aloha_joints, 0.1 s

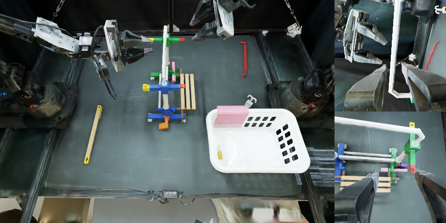R joints -16 -19 23 6 41 -26, 94 -70 284, 12 71 -70, 98 4 21, 46. L joints 13 -17 58 20 -41 69, 51 62 265, -1 -100 -2, -11 2 -99, 18. Camera -399 -5 674, 50 2 -87, 1 -100 -2
[0.232, -0.299, 1.005, 0.353, -0.722, 1.203, 0.31, -0.280, -0.339, 0.394, 0.113, 0.708, -0.447, 0.78]

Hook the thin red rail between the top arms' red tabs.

[0.224, -0.367, 1.009, 0.381, -0.621, 1.032, 0.97, -0.335, -0.330, 0.423, 0.104, 0.739, -0.598, 0.76]
